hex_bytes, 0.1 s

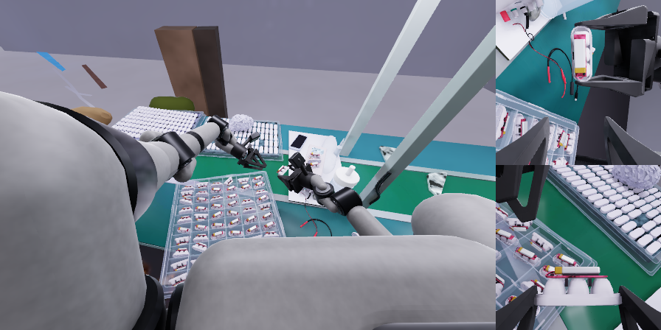R 150 502 441, -57 42 71, 70 -21 68, 61. L 56 482 456, 84 41 -36, 21 -85 -48, 41. Base. Camera 705, 0 72 69, 100 0 0

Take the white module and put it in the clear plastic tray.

83773D8678E98B0706780801805826800800800874800800800
